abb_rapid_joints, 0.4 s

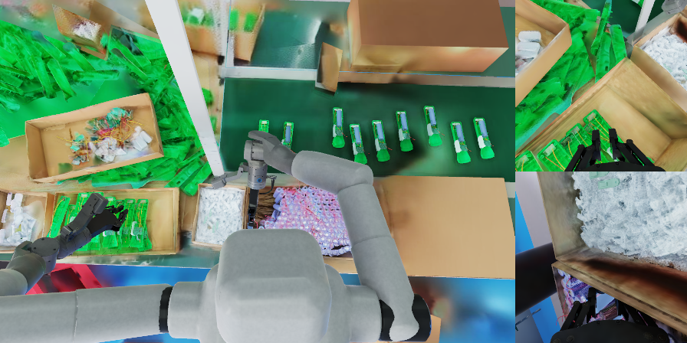R joints 77 -10 -128 -48 62 47 78, 243 59 70, -70 6 -71, 71 -7 -70, 23. L joints -8 123 76 -110 -77 -33 -27, 246 447 177, 59 -41 -70, -58 -82 0, 12. Camera 62 32 1210, 29 1 -96, 3 -100 0
T_ROB_R: MoveAbsJ [76.9,-9.5,-127.8,-48.2,62.3,46.6,77.9], vmax, fine, tool0;
T_ROB_R: g_MoveTo 22.8;
T_ROB_L: MoveAbsJ [-7.7,122.6,76.1,-110.0,-76.7,-32.6,-26.6], vmax, fine, tool0;
T_ROB_L: g_MoveTo 11.9;

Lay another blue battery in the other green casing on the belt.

T_ROB_R: MoveAbsJ [76.9,-8.8,-126.6,-49.1,62.0,47.1,77.7], vmax, fine, tool0;
T_ROB_R: g_MoveTo 22.1;
T_ROB_L: g_MoveTo 11.6;
